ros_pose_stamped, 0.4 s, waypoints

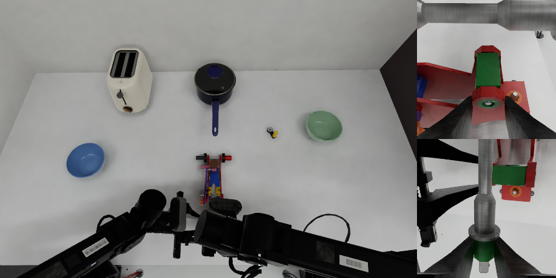R 82 -4 160, 1 33 -94, -4 -94 -33, 18. L 135 21 92, 0 -88 -48, -100 0 0, 26. Camera 56 -1 805, 44 1 -90, 0 -100 -1
right_pose: {position: {x: 0.0817, y: -0.0040, z: 0.1599}, orientation: {x: -0.986, y: 0.021, z: 0.000, w: 0.167}}
right_gripper: {position: 0.0180}
left_pose: {position: {x: 0.1347, y: 0.0211, z: 0.0922}, orientation: {x: 0.607, y: -0.609, z: 0.361, w: 0.363}}
left_gripper: {position: 0.0258}

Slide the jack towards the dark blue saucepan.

right_pose: {position: {x: 0.0816, y: -0.0039, z: 0.1597}, orientation: {x: -0.986, y: 0.021, z: 0.000, w: 0.168}}
right_gripper: {position: 0.0000}
left_pose: {position: {x: 0.1724, y: 0.0275, z: 0.0920}, orientation: {x: 0.598, y: -0.617, z: 0.355, w: 0.368}}
left_gripper: {position: 0.0000}
